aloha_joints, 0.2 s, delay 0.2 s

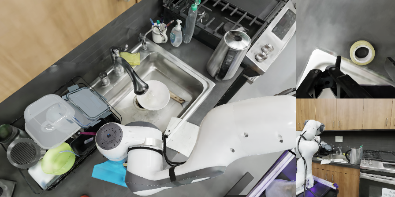R joints 19 36 22 -97 -18 129 103, 529 414 171, -1 -2 -100, 82 57 -2, 73. Camera 371 430 977, 34 -29 -89, -64 -77 1
[0.338, 0.623, 0.381, -1.691, -0.309, 2.248, 1.805, 0.82]

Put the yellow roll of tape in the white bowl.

[0.342, 0.643, 0.370, -1.716, -0.323, 2.311, 1.816, 0.83]
